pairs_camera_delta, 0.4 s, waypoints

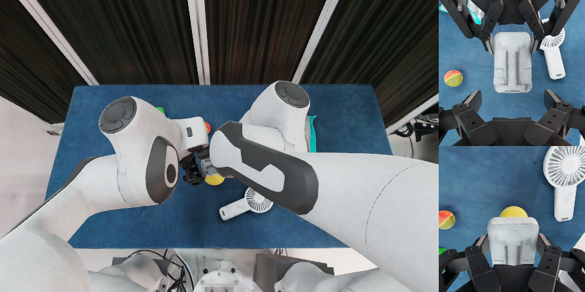R 28 38 735, -31 40 86, 21 91 -35, 63. L -55 41 694, 32 28 91, 21 91 -35, 85. Camera 857, -1 -36 -93

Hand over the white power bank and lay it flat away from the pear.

R: position x=+1 y=+0 z=+2 rotation rx=-0.2 ry=-0.2 rz=-0.7 grip=-40 | L: position x=+1 y=+1 z=+0 rotation rx=+0.1 ry=-0.2 rz=-0.2 grip=+1
